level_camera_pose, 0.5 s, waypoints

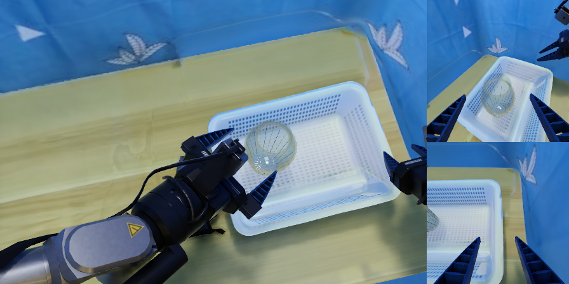R 357 866 245, -18 74 65, 97 1 26, 54. L 61 776 217, 67 39 63, 68 0 -73, 100. Camera 1037, 0 96 30, 100 0 0
R589716311482574565597501526054 L515694304567539563568500427100

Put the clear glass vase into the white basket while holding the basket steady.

R590715310482574565597500526054 L514692304567539563568500427101
